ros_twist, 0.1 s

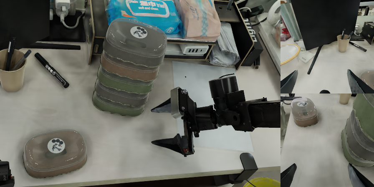R 343 -85 57, 18 84 -51, 98 -19 4, 87. L 244 328 143, 98 12 -13, 12 -99 -4, 88. Camera -105 192 772, 59 -27 -76, -17 -96 21

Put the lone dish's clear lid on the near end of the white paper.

right_twist: {linear: {x: -0.105, y: 0.068, z: 0.025}, angular: {x: -0.28, y: 0.02, z: 0.23}}
right_gripper: {position: 0.088}
left_twist: {linear: {x: 0.000, y: 0.000, z: 0.000}, angular: {x: 0.00, y: 0.00, z: 0.00}}
left_gripper: {position: 0.088}
